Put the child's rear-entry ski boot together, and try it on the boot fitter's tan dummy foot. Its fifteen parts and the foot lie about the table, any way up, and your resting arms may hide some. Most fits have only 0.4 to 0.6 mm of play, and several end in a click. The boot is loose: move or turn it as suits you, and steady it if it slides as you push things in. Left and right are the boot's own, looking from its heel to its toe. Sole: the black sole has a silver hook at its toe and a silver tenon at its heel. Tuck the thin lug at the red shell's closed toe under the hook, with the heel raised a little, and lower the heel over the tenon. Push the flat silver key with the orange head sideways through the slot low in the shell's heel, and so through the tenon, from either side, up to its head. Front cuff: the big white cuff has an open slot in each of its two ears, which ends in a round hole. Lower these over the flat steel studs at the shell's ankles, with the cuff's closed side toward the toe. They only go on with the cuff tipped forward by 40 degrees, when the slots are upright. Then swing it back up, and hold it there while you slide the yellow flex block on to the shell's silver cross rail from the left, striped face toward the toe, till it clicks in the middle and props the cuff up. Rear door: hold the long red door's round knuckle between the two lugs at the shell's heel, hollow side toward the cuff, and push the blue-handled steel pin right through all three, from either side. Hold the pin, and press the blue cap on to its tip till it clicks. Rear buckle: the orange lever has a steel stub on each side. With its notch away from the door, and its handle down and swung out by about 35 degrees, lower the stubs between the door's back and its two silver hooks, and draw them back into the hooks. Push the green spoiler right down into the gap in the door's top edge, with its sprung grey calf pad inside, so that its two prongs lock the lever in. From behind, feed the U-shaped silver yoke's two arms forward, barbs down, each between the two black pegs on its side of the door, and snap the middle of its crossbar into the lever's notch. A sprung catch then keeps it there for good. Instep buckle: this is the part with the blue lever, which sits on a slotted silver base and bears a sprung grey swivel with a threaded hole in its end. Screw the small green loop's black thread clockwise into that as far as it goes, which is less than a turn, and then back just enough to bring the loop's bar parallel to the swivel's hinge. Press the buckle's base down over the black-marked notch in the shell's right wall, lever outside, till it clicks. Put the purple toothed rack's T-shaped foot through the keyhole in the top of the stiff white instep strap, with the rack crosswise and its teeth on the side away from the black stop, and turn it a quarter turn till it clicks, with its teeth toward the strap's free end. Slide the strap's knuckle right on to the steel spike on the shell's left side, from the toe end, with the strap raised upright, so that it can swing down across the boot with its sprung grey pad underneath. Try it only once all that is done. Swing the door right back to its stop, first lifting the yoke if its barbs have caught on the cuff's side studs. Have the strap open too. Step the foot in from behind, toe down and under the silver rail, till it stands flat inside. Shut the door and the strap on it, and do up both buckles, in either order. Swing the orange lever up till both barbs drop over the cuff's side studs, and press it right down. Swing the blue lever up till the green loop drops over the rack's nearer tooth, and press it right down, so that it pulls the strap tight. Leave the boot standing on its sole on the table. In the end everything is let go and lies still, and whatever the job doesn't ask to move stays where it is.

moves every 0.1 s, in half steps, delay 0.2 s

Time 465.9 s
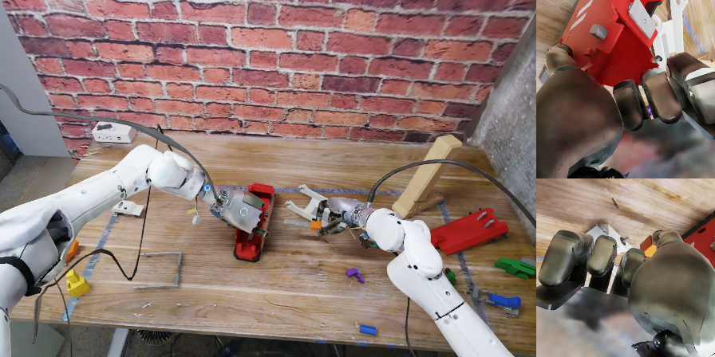C547 R532701386449586505480494402019e594653266 L487701391510587549598500480073e410614320

R481534493504504498490
R477536490
R479532488500502500490
R483524493
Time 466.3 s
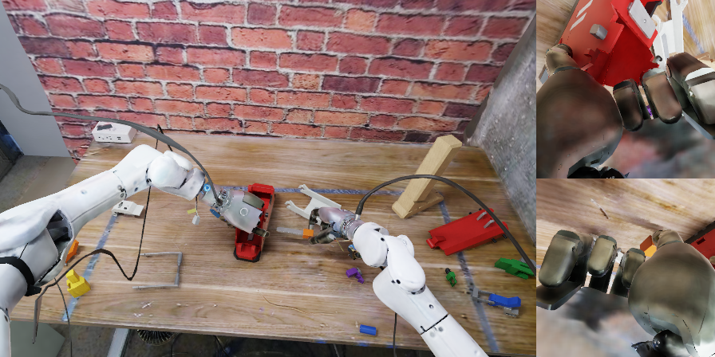C547 R529706385450586508479496402019e591656264 L487701391510587549598500480073e410614320

R485520493502502500490
R488518495
R487520493
R488518495500502500490
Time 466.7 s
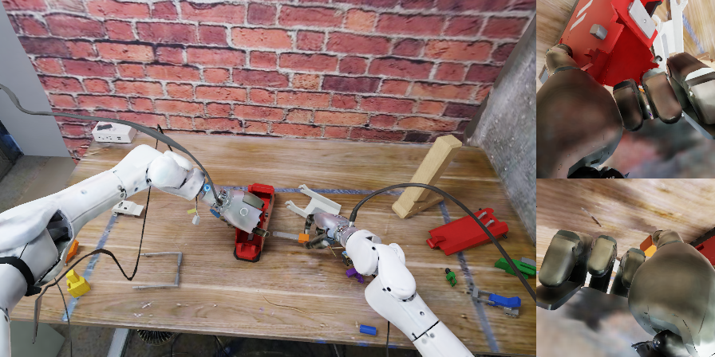C547 R527709384450586510478498403019e589657263 L487701391510587549598500480073e410614320

R490516495
R492510495
R496506496
R498504498
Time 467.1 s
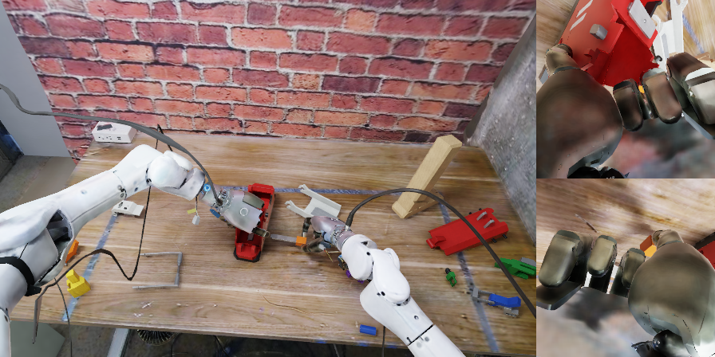C547 R526712384451586510477498403019e588658262 L487701391510587549598500480073e410614320

R498502498
R498502498
R498502498
R498502498
R498502498
R498502498
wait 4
R498508498
R496516498
R494520498
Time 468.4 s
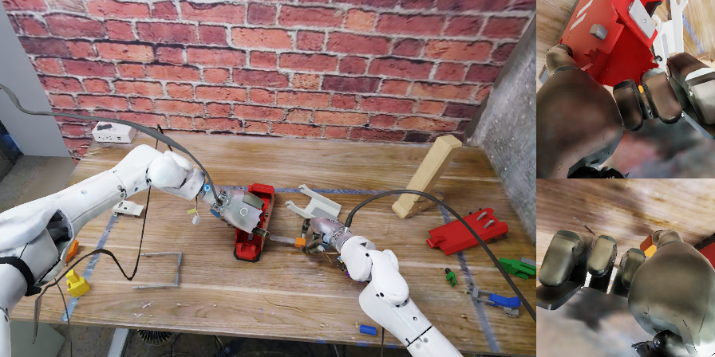C547 R525712384451586510477498403019e587658262 L487701391510587549598500480073e410614320

R494514496
R490508499
R488506501
R484508501
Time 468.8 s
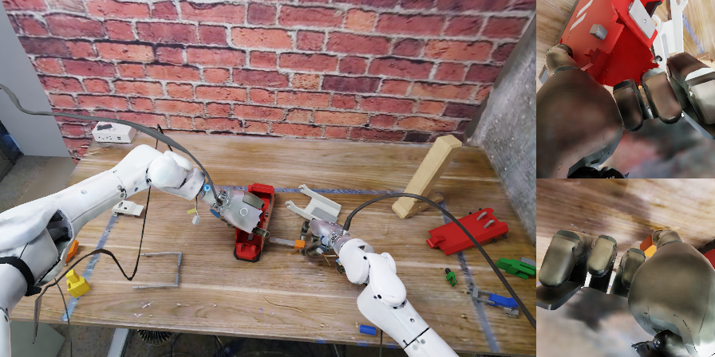C547 R525715383451586510476498403019e586659262 L487701391510587549598500480073e410614320

R486504503
R492500505
R496498504
R500496504
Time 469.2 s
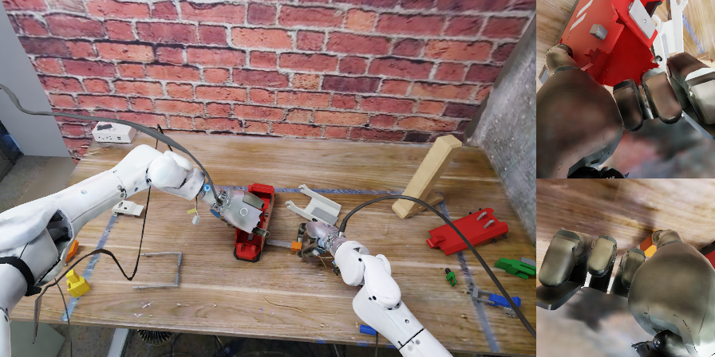C547 R522717383451586510477497403019e585660262 L487701391510587549598500480073e410614320

R498496502
R498496502
R498496502
R498496502
R498496502
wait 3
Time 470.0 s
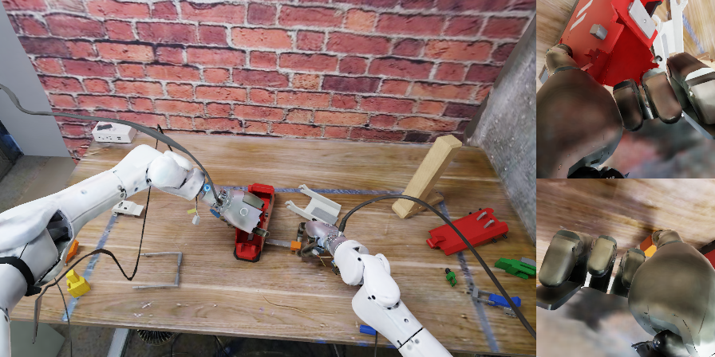C547 R522716384451586510477498403019e585660263 L487701391510587549598500480073e410614320

hold
R502500500500502500490
R502500502
hold
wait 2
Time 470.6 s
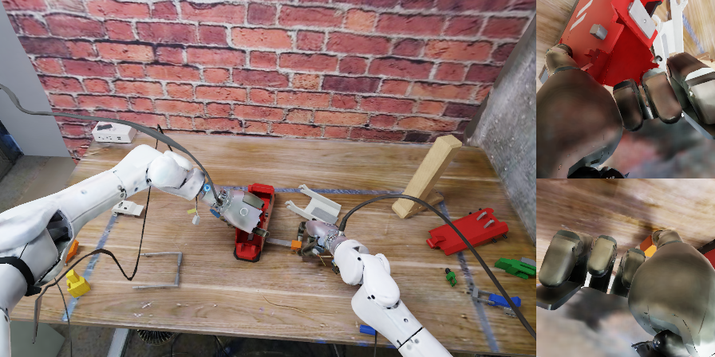C547 R523716384451586510476498403019e585660263 L487701391510587549598500480073e410614320

hold
R500502498
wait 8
R494500500
R488500501
R488500501
R486498503
R486496507
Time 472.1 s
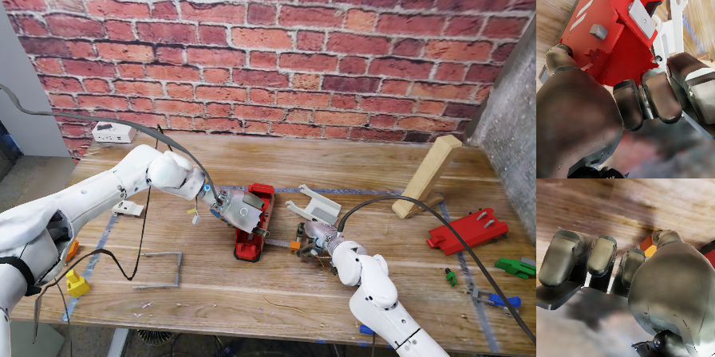C547 R521717383451586510476497403019e584660263 L487701391510587549598500480073e410614320

R488496505
R484496503
R478494504
R478494502
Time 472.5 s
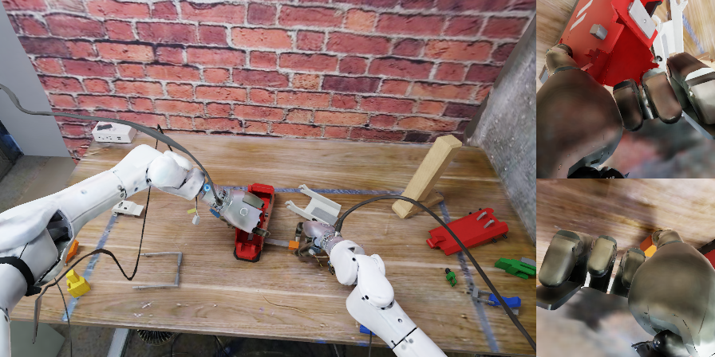C547 R521717384452587511475498403019e583660264 L487701392510587549598500480073e410614320

R480494499
R482494499
R482494499
R482494499
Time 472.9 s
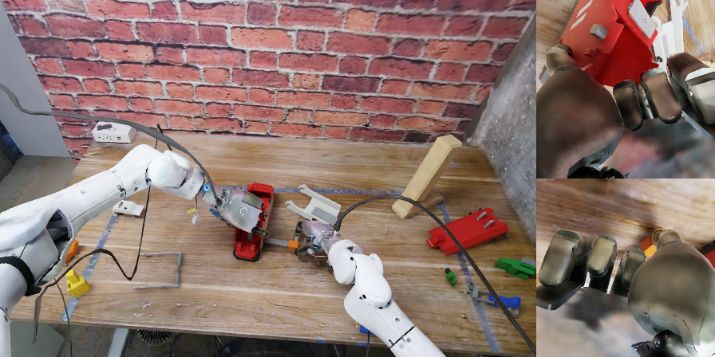C547 R521717385452587511474498403019e583660264 L487701392510587549598500480073e410614320

R482494499
R482494499
R482494499
R482494499
R482494499
R482494499
R482494499
R482494499
R482494499
R488492497
R494492496
R498494496
R504496496
R510496495
R516500495
R514500497
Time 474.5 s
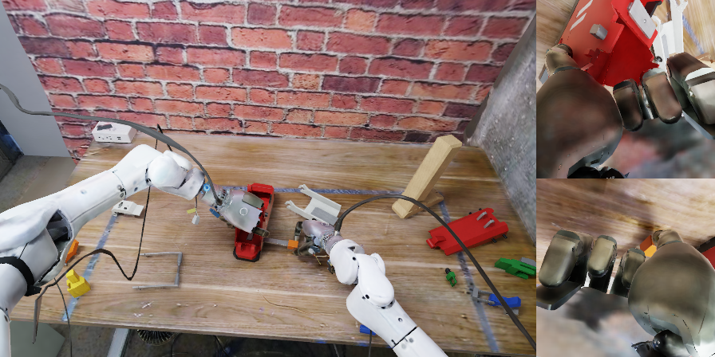C547 R521716384450586510476498403019e584660263 L487701392510587549598500480073e410614320

R508502497
hold
hold
hold
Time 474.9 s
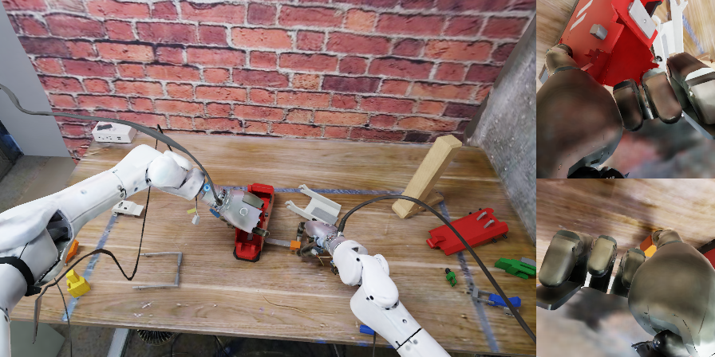C547 R522716383451586510476498403019e585660263 L487701392510587549598500480073e410614320

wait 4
R500500500
R498500502498500498490
hold
hold
R498498502
hold
hold
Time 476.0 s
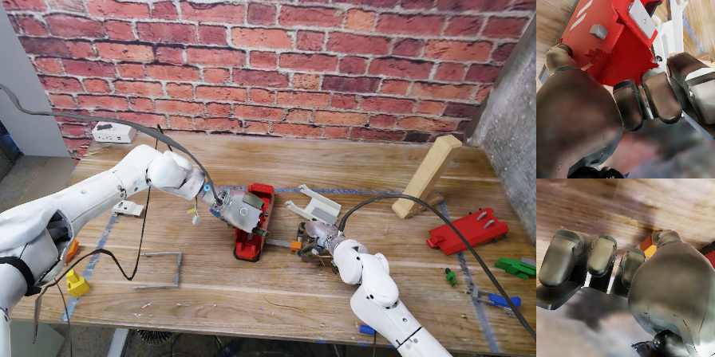C547 R523716383451587509476497403019e585660263 L487701392510587549598500480073e410614320

R498496502
R498494502
R498496502
R498496502
R498496502
R498496502
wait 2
R492498503
R486500503
R482502501
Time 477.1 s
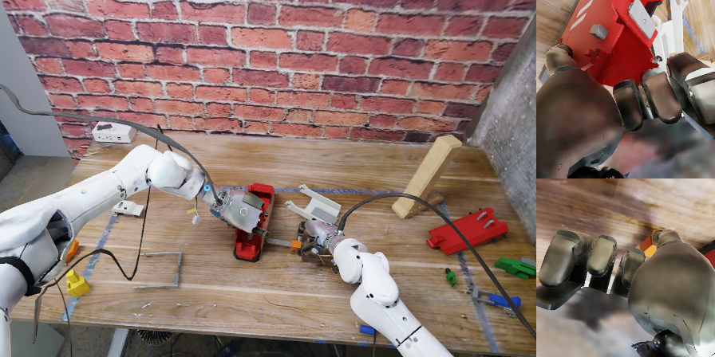C547 R522716384451587510476497403019e584660264 L487701392510587549598500480073e410614320

R484504501
R490502501
R490502501
R488504501
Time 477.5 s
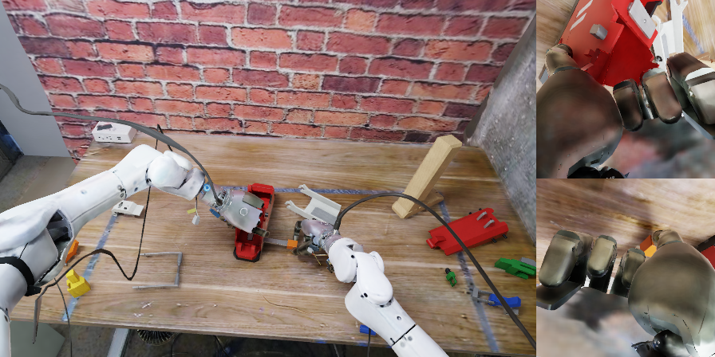C547 R519716384451587510476497403019e583660265 L487701392510587549598500480073e410614320

R490504501
R494504500
R498504498
hold
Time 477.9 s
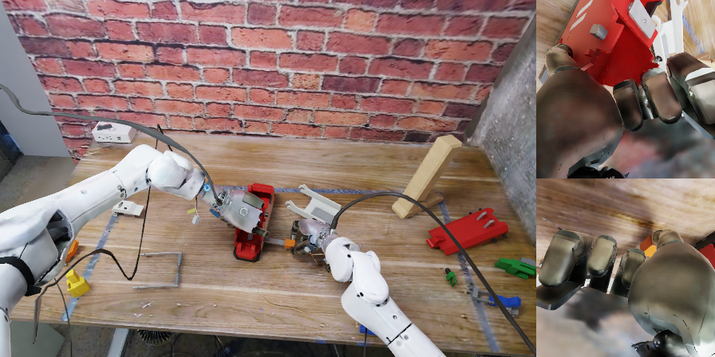C547 R518716385451587510476497403019e582660265 L487701392510587549598500480073e410614320

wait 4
R490502501
R482502503
R476502504
R480500503
R482500503
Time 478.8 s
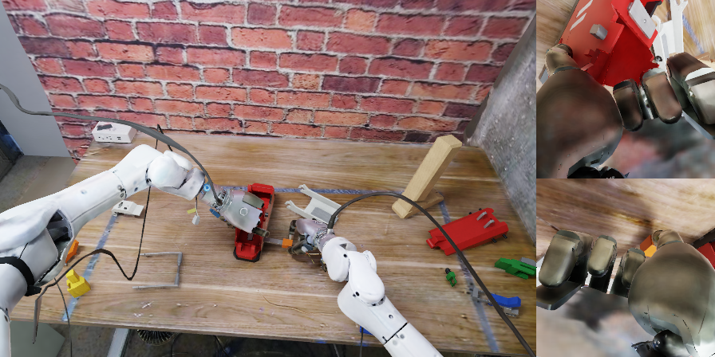C547 R515716385451587510476497403019e581661266 L487701392510587549598500480073e410614320

R484500503
R484500503
R484500503
R486500501
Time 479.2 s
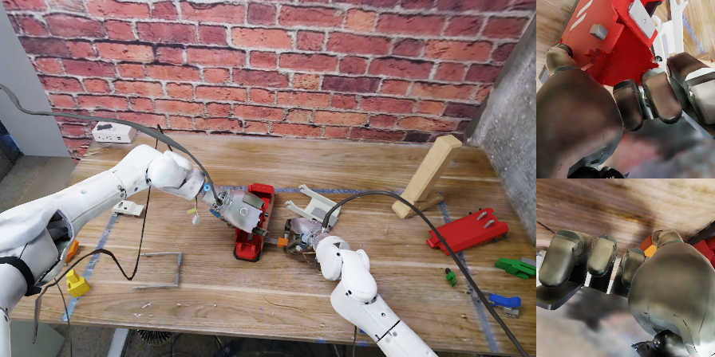C547 R513716386451587510476497403019e579661267 L487701392510587549598500480073e410614320

R490500501
R494500500
R494500498
R494500498
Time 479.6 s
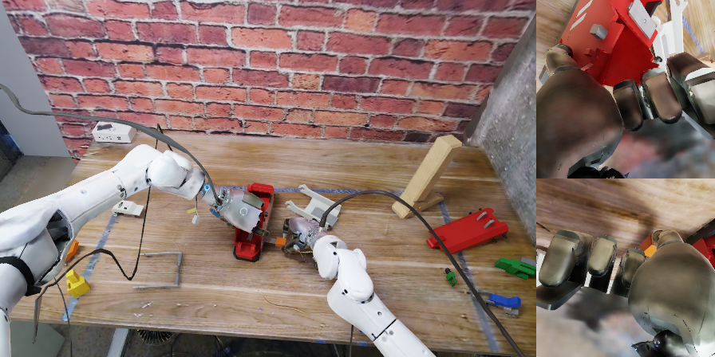C547 R512716386452587510475497403019e577661269 L487701392510587549598500480073e410614320

R494500498
R494500498
R494500498
R494500498
R494500498
R494500498
R494500498
R494500498
R494500498
R484500501
R476500504
R468500504
R464498503 L506500496
R462498501 L508500493
R460498497 L511500489
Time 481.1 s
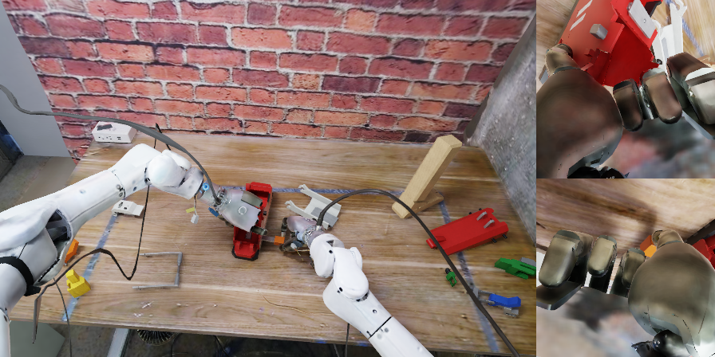C547 R510716388453588511474498404019e576661270 L486701393508586550598501482073e409614320

R460498495 L513502487
R458498495500494504490 L515502487
R456498495500494504490 L517502485
R451498494500494504490 L519502483
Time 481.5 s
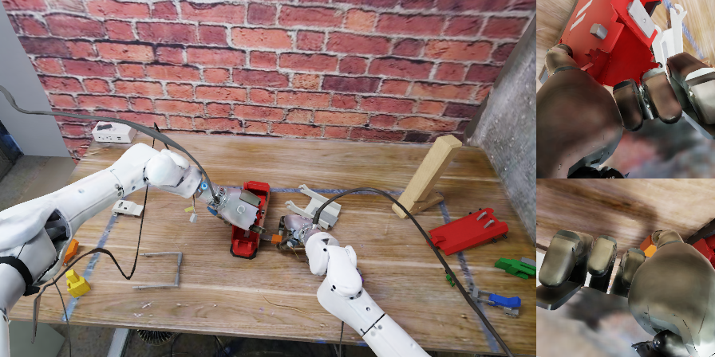C547 R509716389453588511473498404019e574661271 L485701394508586550598502482073e409614320

R455498491498494504490 L521502482
R461498491498494504490 L521502482
R465498489498494504490 L521502480496504496490
R467498488500494504490 L521502480496504496490
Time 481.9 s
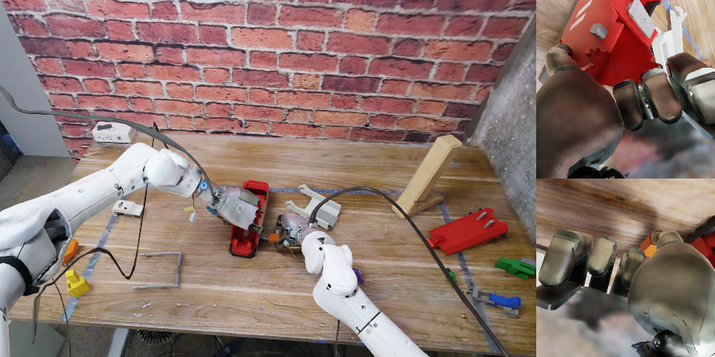C547 R506716390453588511473498404019e573662272 L484701394507586551598502483073e409614320

R471498488500496504490 L521502480496504496490
R473498488498496504490 L521502482
R475498488498496504490 L521502482
R475498490498494504490 L521502482
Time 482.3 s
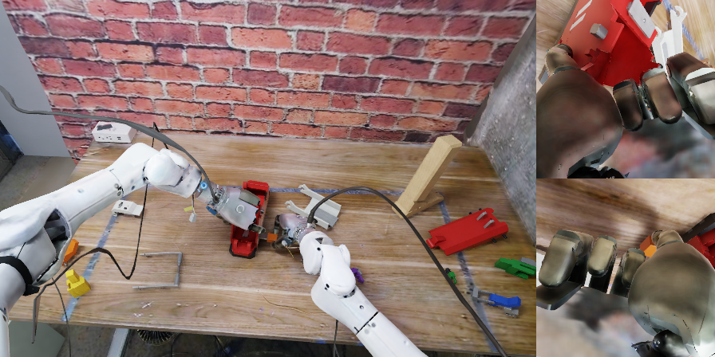C547 R505716390453587512473499404019e572662272 L484701394508586550598502482073e409614320

R475498490498494504490 L521502482
R477498490 L521502482
R477498490 L521502482
R479498489 L521502484
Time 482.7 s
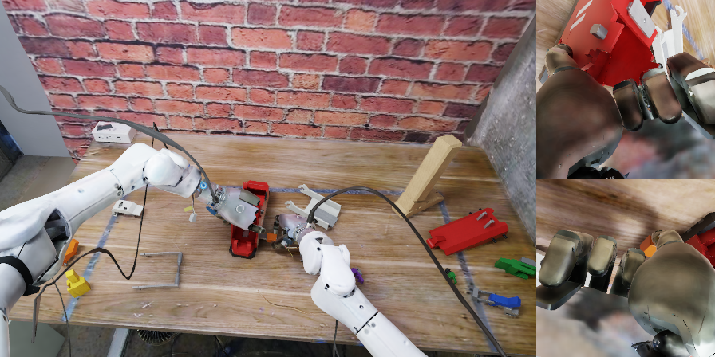C547 R505716390453587511474498403019e572662272 L484701394508586550598501482073e409614320

R479500489 L521502484
R479500489 L521502484
R479498489 L521502484
R479500489 L521502484
R479500489 L521502484
R479500489 L521502484
R481500489 L519502485
R481500489 L519502485
R481500489 L519502485
R481500489 L519502487
R481500489 L519502487
R481500489 L519502487
R481500491 L519502487
R481500491 L519500487
R481500489 L519500487
R483500491 L519502487
R483500491 L517502487
R483500491 L517500487
R483500491 L517502487
R483500491 L517502487
R485500491 L517500487
R485500491 L517500487
R485500491 L517502487
R485500491 L517502487
R485500491 L517500489
R485500491 L517500489
R487500493 L517502489
R487500493 L517500489
R487500493 L515500489
R487500493498494504490 L515500489
R485500493498488506490 L515500489
R494502496500492504490 L514500493
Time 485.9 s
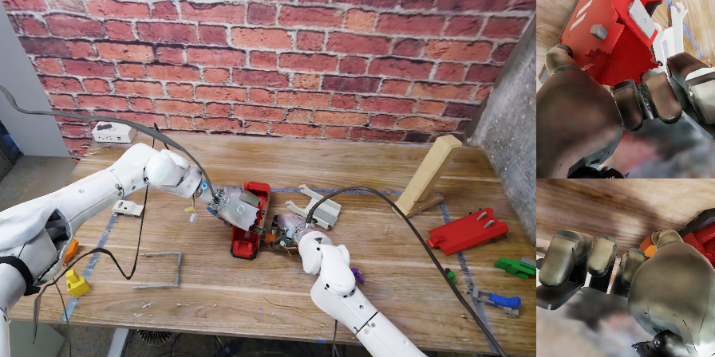C547 R502716389451586510476497403019e572662272 L485701392509587549598500482073e409614320

L510500499
R500502500500502498490 L510500499
R500502500500504496490 L510500499
L510500499
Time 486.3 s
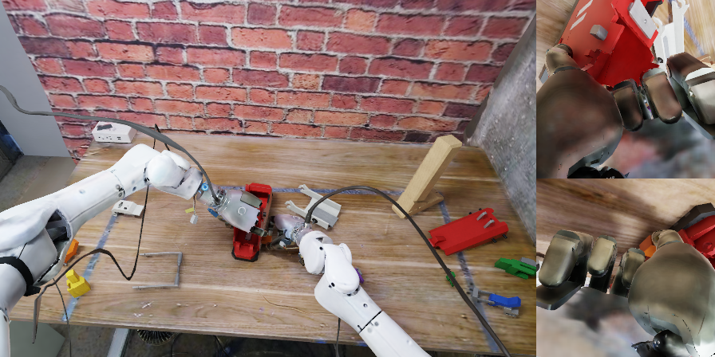C547 R501716388449586508479497402019e573661272 L486701392509587548598500481073e409614320

L510500499
L510500499
L510500499
L510500499
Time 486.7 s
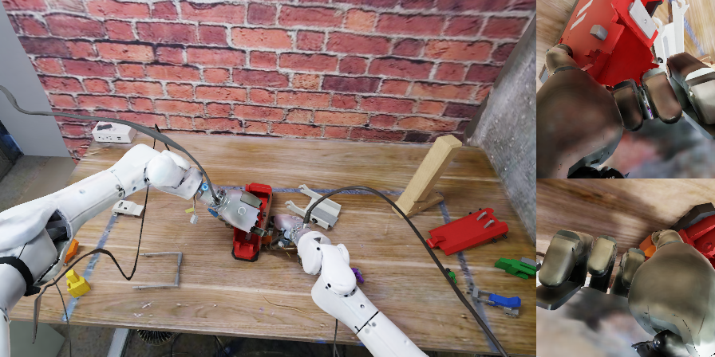C547 R501716388450586509478497402019e572661273 L486701392509587548598500481073e409614320

L510500499
L510500499
L510500499
L510500499
L510500499
L510500499
L510500499
L510500499
R496500502 L510500499
R494500502 L508500499
R494502502 L510500499
R494502500 L510500497
R494500500 L510500497
R496500500 L510500497
R496500500 L510500497
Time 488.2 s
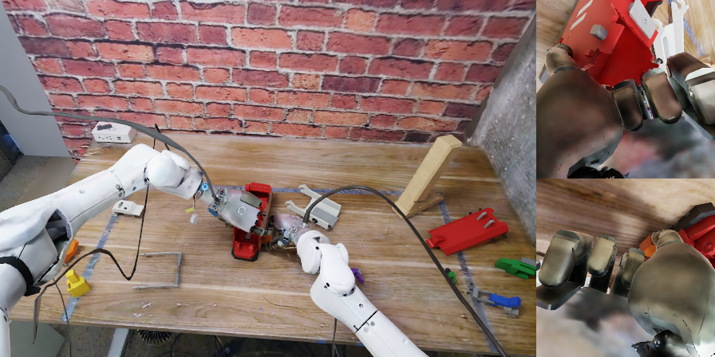C547 R501716389450586509478497403019e572661273 L486701392509587548598500481073e409614320

R496502500 L510500497
R496502500 L510500497
R496500500 L510500497
R496500500 L510500497
R496502498 L510500497
R496502498 L510500497
R496500500 L510500497
R496500500 L510500497
R496500500 L506502498
R496500500 L502504498
R496502498500500500514 L502504498
R496502498500500500512 L504502498
R496500500500500500511 L504502498
hold
R506500504
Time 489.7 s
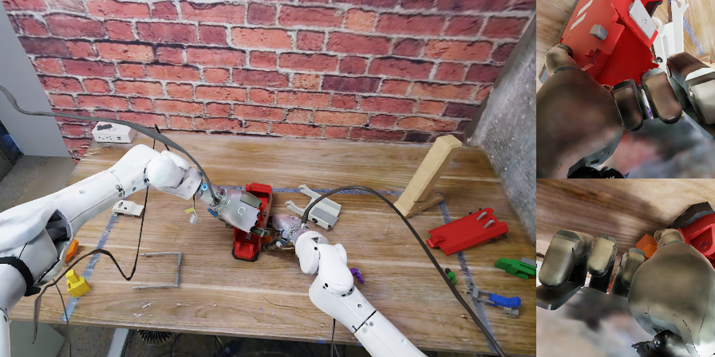C547 R500716388450586508479497402026e571662273 L486702392510587548598499481073e409614320

R506500504
R506500504
R508498501500500500515
R508494501500500500515
R508494503502500500508
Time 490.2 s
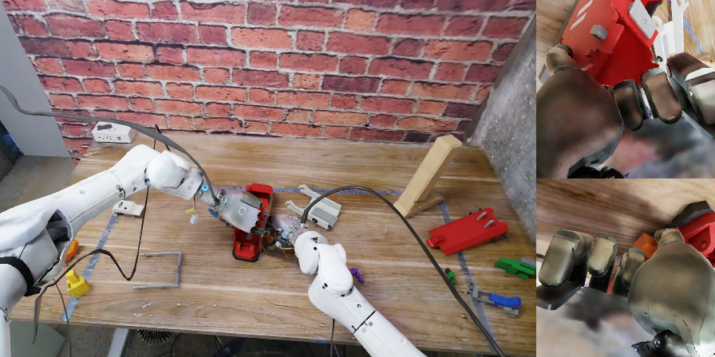C547 R500716388450586507479496402035e571662273 L487702392510587548598499481073e410614320

R508494505
R506494506
R506494506
R506494506
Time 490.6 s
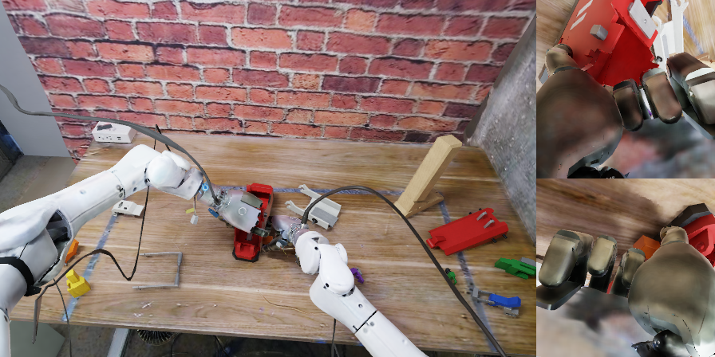C547 R500716388450586507479496402039e572661273 L487702392510587548598499481073e410614320

R506494506
R506494506
R506498506
R506500504
R504502502
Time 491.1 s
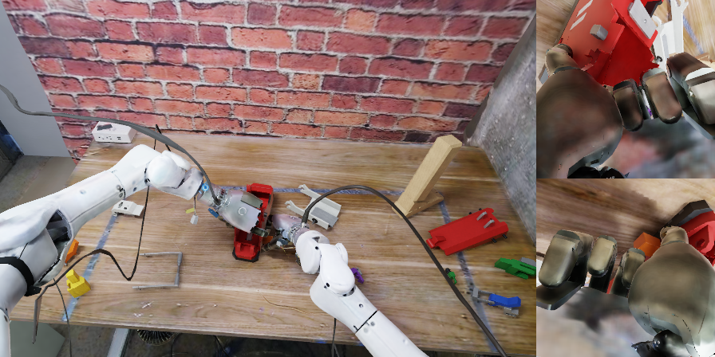C547 R500715388450586508479497402039e572661273 L487702392510587548598499481073e410614320

R504502502
R504502502
R504502502
R504502500
R504502500
R504502500
R504502500
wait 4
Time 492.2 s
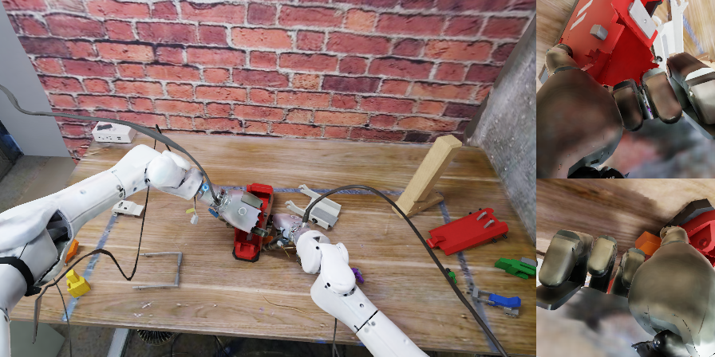C547 R501715388450586508479496402039e575661272 L487702392510587548598499480073e410614320

R530466496498502496500
R559432490498502494500
R574430491501502490507
R576452490501502488507
R571470485497500486505
R547482491499500490500
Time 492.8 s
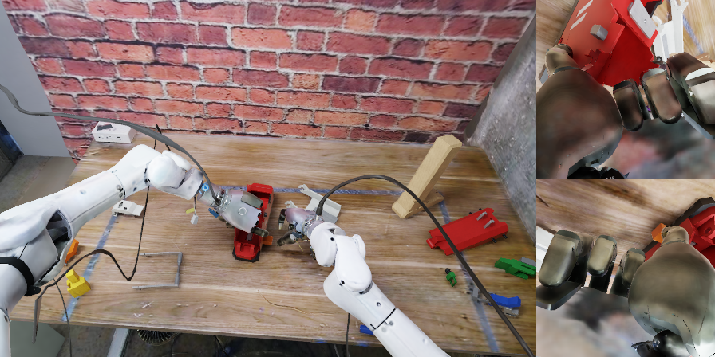C547 R512705386455589507477496403045e580659272 L487702392510587548598499480073e410614320

R548480492499502490500
R557476488497502488500
R571470487497502486500
R548476494499502490500
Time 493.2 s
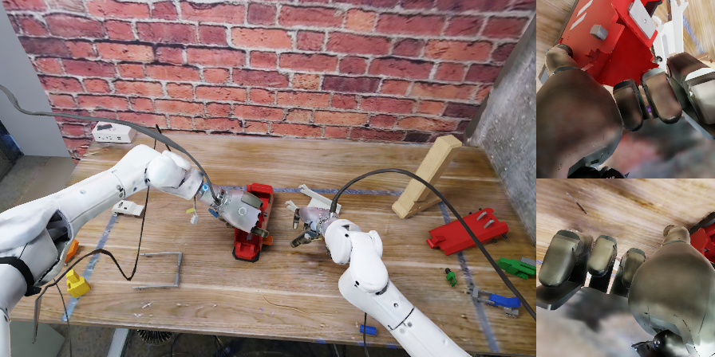C547 R525701382463593505476496403046e588655270 L487702392510587548598499480073e410614320

R548478494499502490500
R555476488499500488500
R573470487499502484500
R550478492499502490500
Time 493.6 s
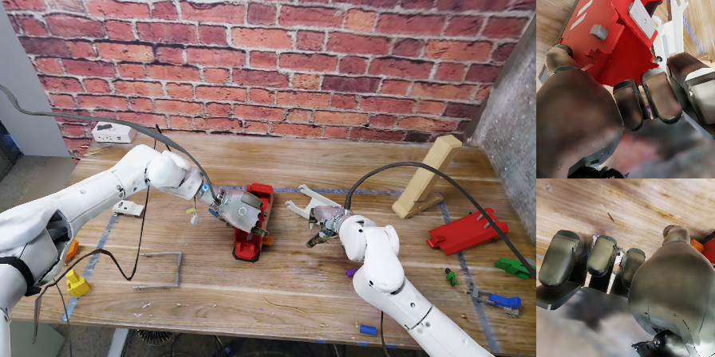C547 R535697380470595504475496403046e594651269 L487702392510587548598499480073e410614320

R548480492499502490500
R557476488497500488500
R571470485497502484500
R550478492499502490500
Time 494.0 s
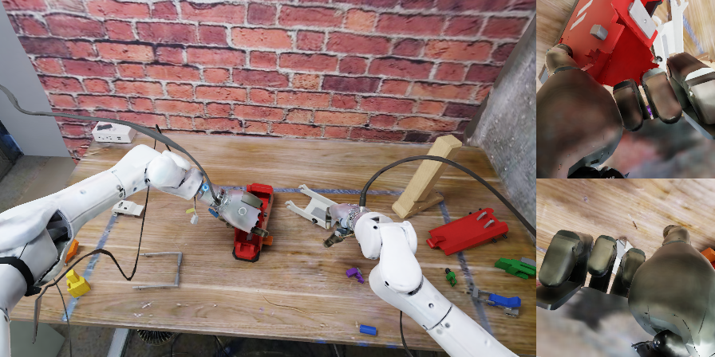C547 R544694377476597503474496404046e599647268 L487702392510587548598499480073e410614320

R548478492499502490500
R557478488497500488500
R569474485497502486500
R547480491499502490500
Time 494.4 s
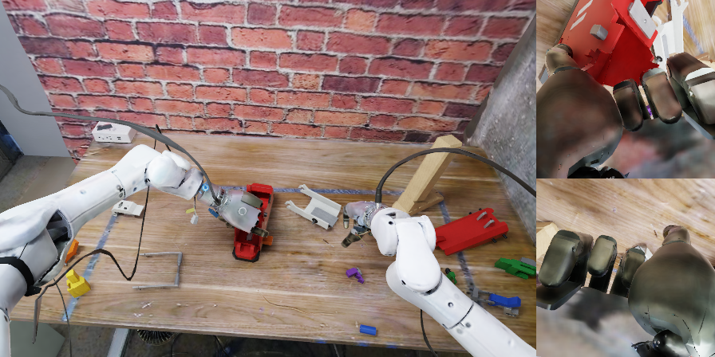C547 R555689375484599502473497404046e604642266 L487702392510587548598499480073e410614320

R547482487497502490500e527466492
R557482482495500488500e531456490
R575472484497502484500
R550478492499502488500
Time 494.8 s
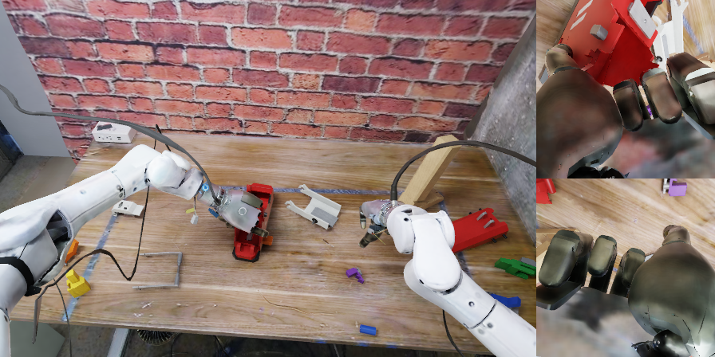C547 R565686372491600499471497404046e609636264 L487702392510587548598499480073e410614320

R547480491499502490500
R555480484497500488500
R573474483497502484500
R549484488497502490500
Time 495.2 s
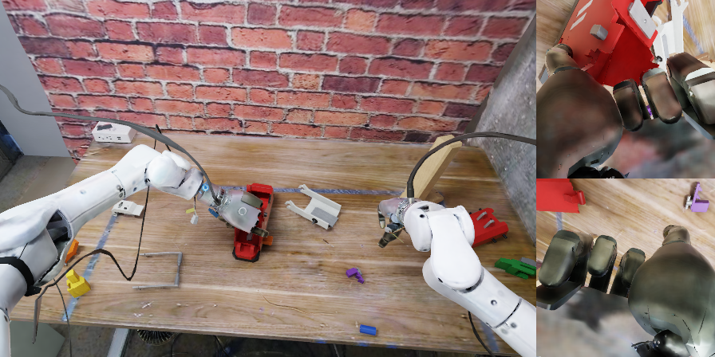C547 R576681370499600499470499405046e614629262 L487702392510587548598499480073e410614320

R549486486497502488500
R559488482495502486500
R573484479495502482500
R549490484497502488500
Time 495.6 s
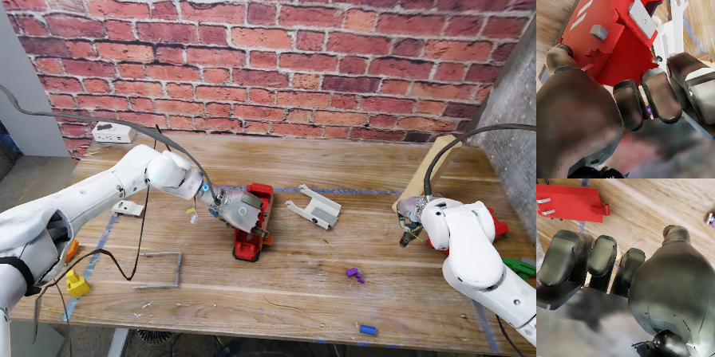C547 R588678367509600496469499405046e618622258 L487702392510587548598499480073e410614320

R547506483497502484500
R554520476495502480500
R564526469492504477500
R564536465490504475500e499510484
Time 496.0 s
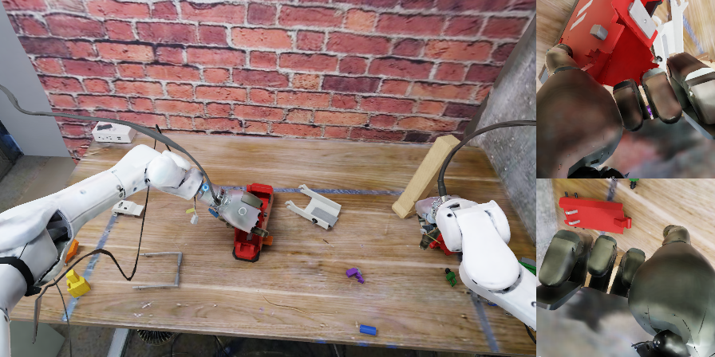C547 R599678364521598495467502405046e619618255 L487702392510587548598499480073e410614320

R560544466490504475500e495522486
R550552466490504479500
R548554466490504479500
R552554464490504477500
